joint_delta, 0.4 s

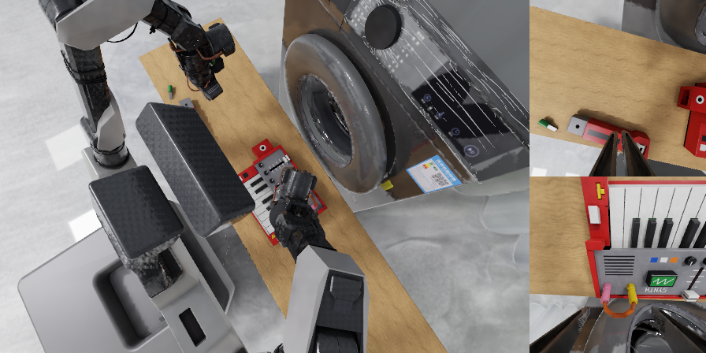R joints 49 109 -61 1 -35 -147, 335 -89 467, 48 1 -88, -2 100 0, 69. L joints -1 92 -55 31 -3 -10, 272 323 481, -2 -4 -100, 19 -98 3, 0. Camera 186 -105 1167, 13 19 -97, 83 -56 0

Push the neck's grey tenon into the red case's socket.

R500500500500500500501 L525508556457466357545
